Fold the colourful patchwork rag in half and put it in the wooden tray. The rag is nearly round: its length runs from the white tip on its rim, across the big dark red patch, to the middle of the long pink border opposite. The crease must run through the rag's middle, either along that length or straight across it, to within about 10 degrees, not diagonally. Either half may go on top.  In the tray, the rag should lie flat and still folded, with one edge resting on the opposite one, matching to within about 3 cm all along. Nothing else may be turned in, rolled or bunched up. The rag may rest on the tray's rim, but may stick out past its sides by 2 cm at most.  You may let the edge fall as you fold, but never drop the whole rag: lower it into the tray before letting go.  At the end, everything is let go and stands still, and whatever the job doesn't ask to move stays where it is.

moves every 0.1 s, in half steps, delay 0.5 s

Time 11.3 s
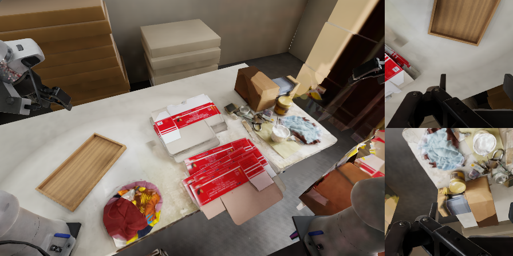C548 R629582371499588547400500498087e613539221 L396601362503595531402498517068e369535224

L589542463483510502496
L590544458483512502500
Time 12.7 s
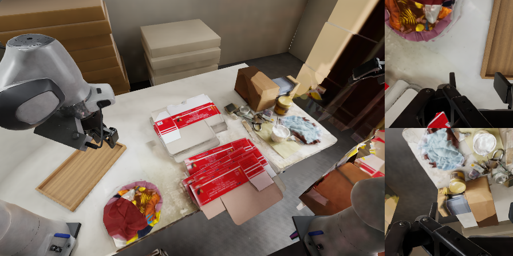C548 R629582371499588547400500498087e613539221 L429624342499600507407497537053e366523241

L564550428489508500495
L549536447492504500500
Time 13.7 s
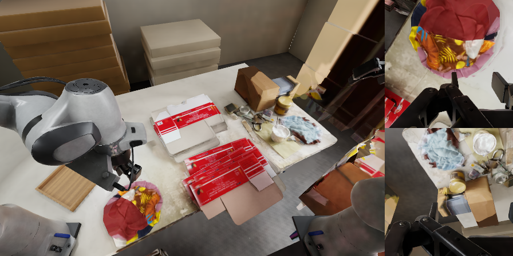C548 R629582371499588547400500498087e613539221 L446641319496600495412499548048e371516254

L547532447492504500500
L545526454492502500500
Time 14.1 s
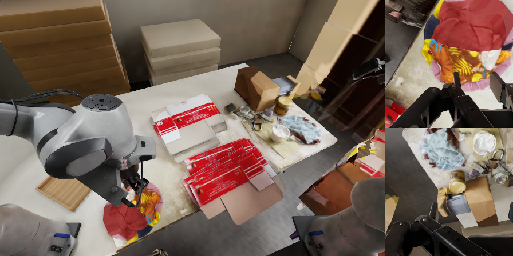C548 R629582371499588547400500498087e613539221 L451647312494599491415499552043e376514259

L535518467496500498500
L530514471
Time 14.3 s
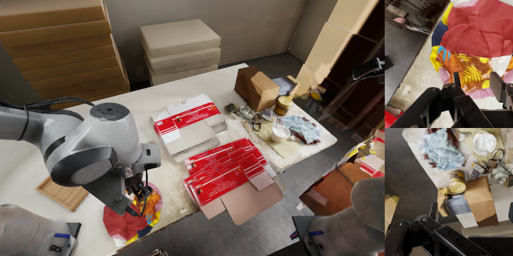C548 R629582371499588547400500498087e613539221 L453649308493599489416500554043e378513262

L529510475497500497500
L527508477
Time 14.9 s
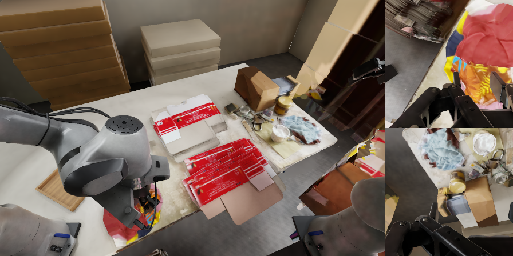C548 R629582371499588547400500498087e613539221 L457654302491599486417501556043e383512268

L517500489
L517498492
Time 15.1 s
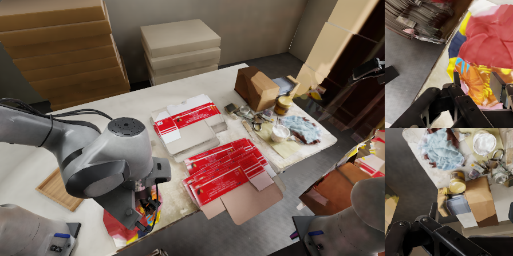C548 R629582371499588547400500498087e613539221 L458654301491599485417501556043e384512269

L517498492
L516496493
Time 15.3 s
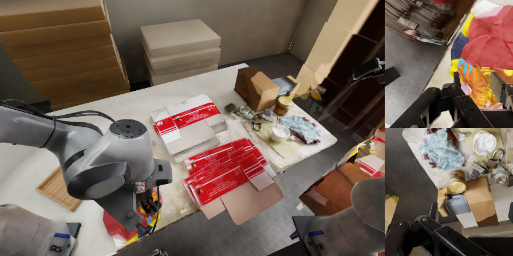C548 R629582371499588547400500498087e613539221 L459655300491598485417501556043e385512270

L513498493
L509498495
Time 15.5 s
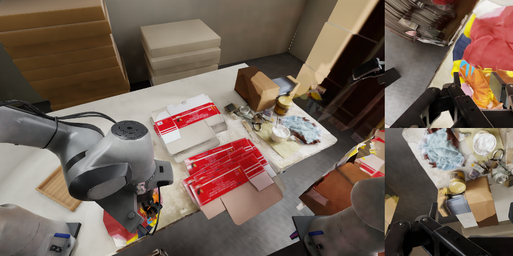C548 R629582371499588547400500498087e613539221 L459656299491598484417502556043e385512271

L504500496
hold
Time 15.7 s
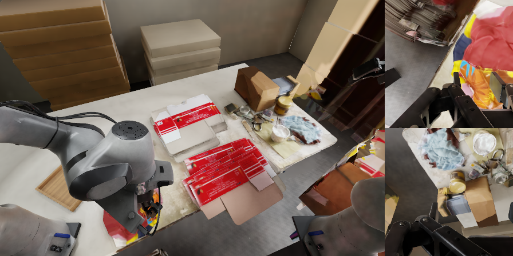C548 R629582371499588547400500498087e613539221 L460655299492598485417502556043e386512271

hold
hold
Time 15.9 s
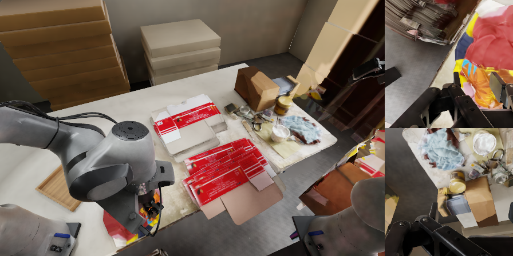C548 R629582371499588547400500498087e613539221 L461655299492599485417502556043e386512271

hold
L506528497
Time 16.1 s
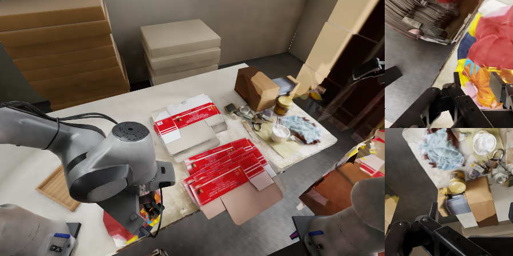C548 R629582371499588547400500498087e613539221 L461655298493599485417502556043e386512271

L514558495
L511560495
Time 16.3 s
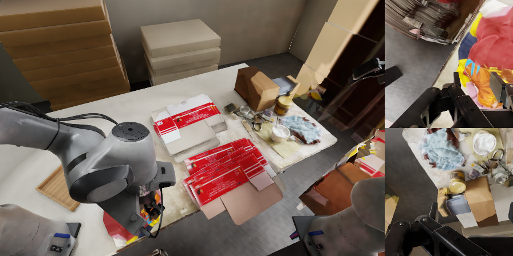C548 R629582371499588547400500498087e613539221 L461655298493599485417503555043e386512271

L509572495
L508572500
L510570502
L510552502
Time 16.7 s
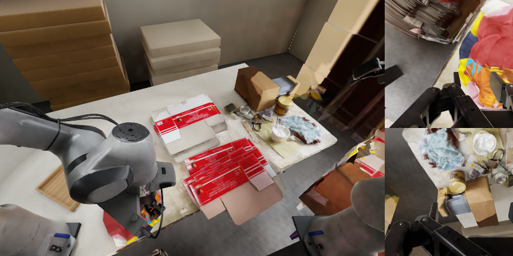C548 R629582371499588547400500498087e613539221 L463657298494599485417503555043e388512273

L511544500
L510538504
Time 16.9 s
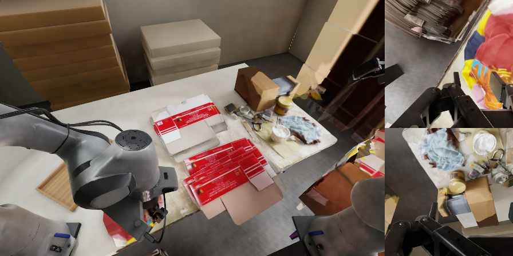C548 R629582371499588547400500498087e613539221 L463662296494599485417503555043e392512278

L507534507
L504532510
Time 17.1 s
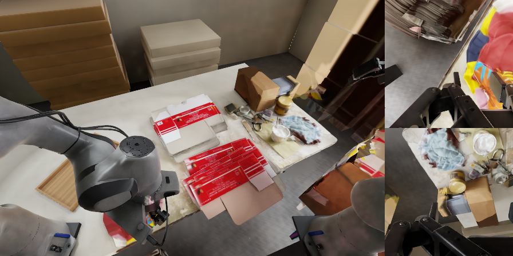C548 R629582371499588547400500498087e613539221 L464667296493599486417502555043e396513284

L501526510
L501522510
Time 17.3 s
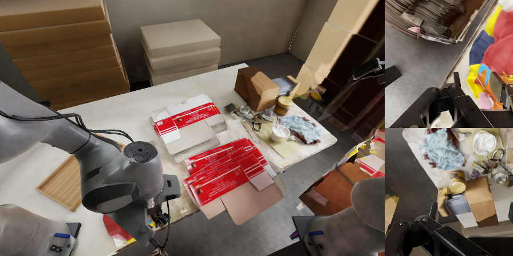C548 R629582371499588547400500498087e613539221 L465670295493599485417503555043e399514290

L500522508
L500522508
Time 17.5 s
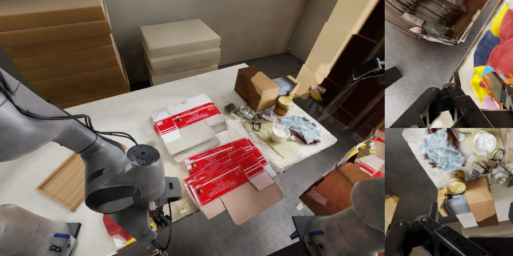C548 R629582371499588547400500498087e613539221 L465672295493599485417503555043e402516293

L498522507
L498518507
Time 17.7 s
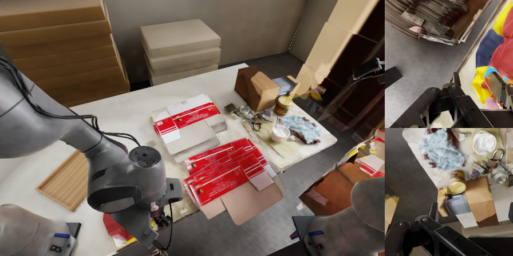C548 R629582371499588547400500498087e613539221 L466675295493598484416503555043e404517297

L498514507
L498510507
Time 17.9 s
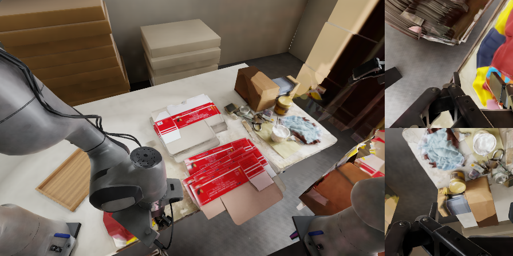C548 R629582371499588547400500498087e613539221 L466676295493598484416503555043e405517298

L497510506
L497508506
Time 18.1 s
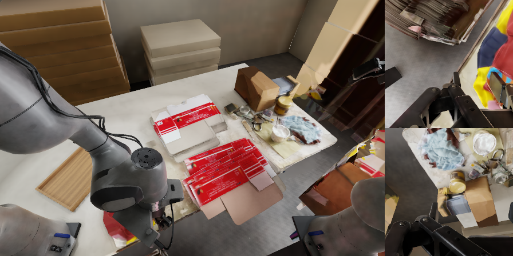C548 R629582371499588547400500498087e613539221 L466677295493599484416503555043e406518299

L496508507
L497508506
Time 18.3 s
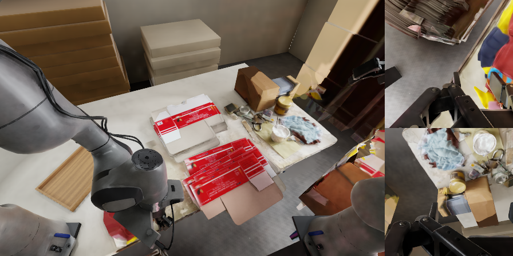C548 R629582371499588547400500498087e613539221 L466677295493599484416503554043e406518300

L497508506
L497506506
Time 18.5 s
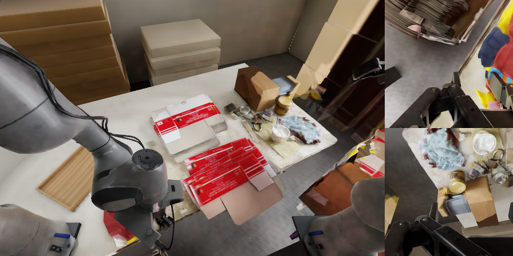C548 R629582371499588547400500498087e613539221 L466677295493599484416503554043e406518300

L497506506
L497506506
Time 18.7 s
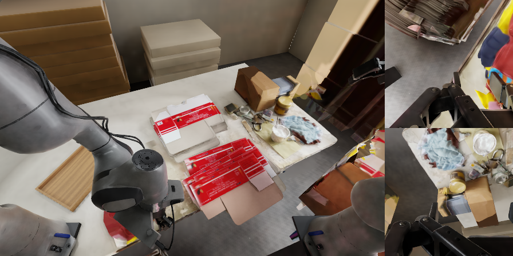C548 R629582371499588547400500498087e613539221 L466678296493599485417503555043e406519300

L497506506
L497506506
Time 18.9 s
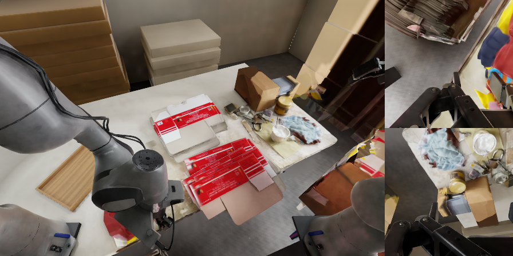C548 R629582371499588547400500498087e613539221 L466678296493599485417502555043e406519300

L497506506
L496506504
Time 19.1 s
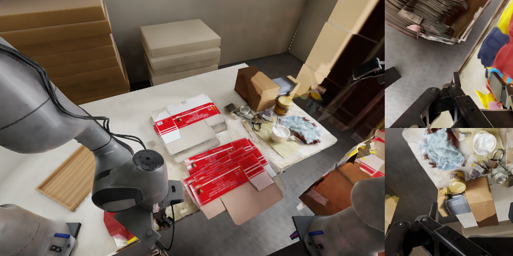C548 R629582371499588547400500498087e613539221 L466678296493599485417502555043e407519300

L496506504
L496506504
L496506504499502501460
L496506504499502501460
L496506504499502501460
L494508500499502501469
L494508497499502501478
L490510496497502503486
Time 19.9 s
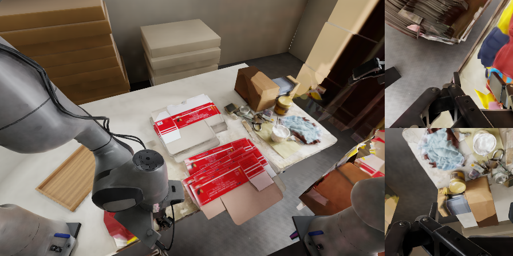C548 R629582371499588547400500498087e613539221 L466678296493599485417502555041e406519300

L486512500497500503491
L486512500497500503491
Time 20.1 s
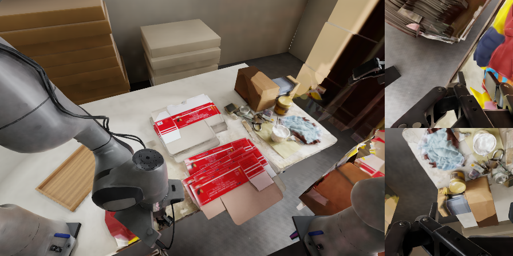C548 R629582371499588547400500498087e613539221 L466677297493599485416502555023e406518300

L486510500497502503491
L486510500
